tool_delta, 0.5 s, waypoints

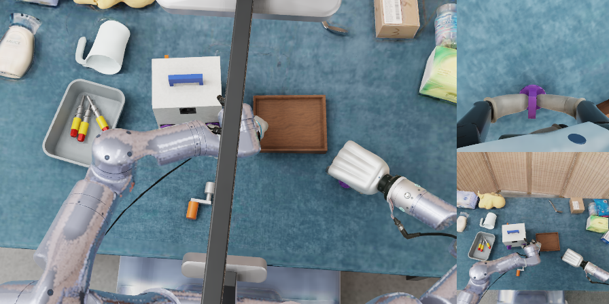R 255 1190 313, 1 100 1, -85 0 52, 7, tips 4 104 104, -9 115 134, -17 88 82, -34 80 76, -54 84 76. L -31 1164 419, -81 48 33, 52 85 3, 31, tips -9 99 122, 7 125 147, 12 80 78, 30 77 73, 48 81 67. Camera 1221, 0 95 30, 100 0 0

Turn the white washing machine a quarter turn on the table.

R518558466496469486493t500500500i500499500 L493473467481496495520t501497505i500506501m500500500
